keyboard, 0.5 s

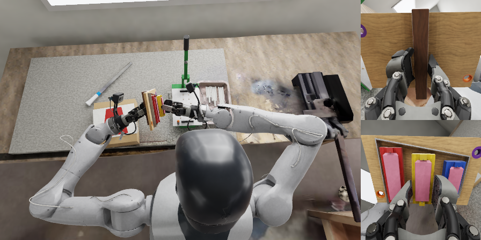R -74 759 336, -98 -8 17, 3 82 57, 33. L -145 767 329, 88 -28 37, -4 -84 -55, 22. Camera 1015, -1 94 34, 100 1 0

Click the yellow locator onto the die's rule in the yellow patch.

R> a21 f2 s3 x4 L> x14
